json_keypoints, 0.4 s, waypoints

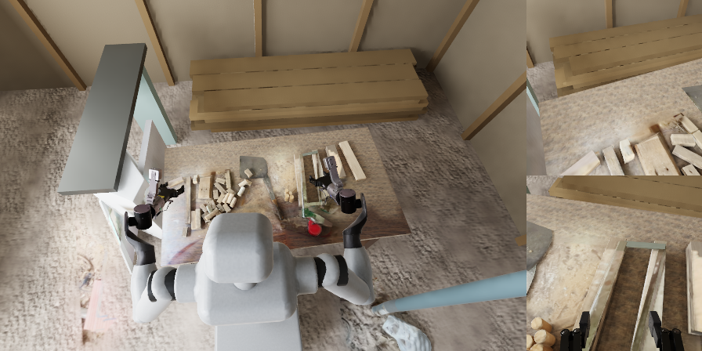R 465 -333 170, 78 21 -59, 25 -97 -1, 61. L 466 327 168, 79 -23 -57, -28 -96 0, 71. Camera -127 -40 1279, 49 -3 -87, -8 -100 -1
{"right": {"points": [371.1, -358.4, 240.0, 454.8, -294.1, 169.9, 475.4, -372.6, 169.5]}, "left": {"points": [371.8, 354.8, 236.5, 453.3, 283.5, 167.7, 479.1, 370.4, 168.0]}}

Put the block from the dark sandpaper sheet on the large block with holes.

{"right": {"points": [425.4, -236.2, 216.5, 499.8, -172.6, 140.4, 523.1, -230.5, 140.4]}}
